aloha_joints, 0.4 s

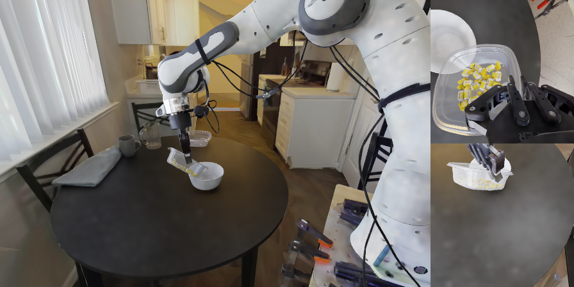R joints -12 34 19 -93 0 107 -38, 594 72 215, -33 14 -93, -64 69 33, 18. Camera 141 576 578, 51 -76 -41, -83 -56 1
[-0.211, 0.587, 0.326, -1.617, -0.003, 1.859, -0.665, 0.20]

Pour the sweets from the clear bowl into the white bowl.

[-0.306, 0.578, 0.335, -1.628, 0.148, 1.847, -0.810, 0.01]
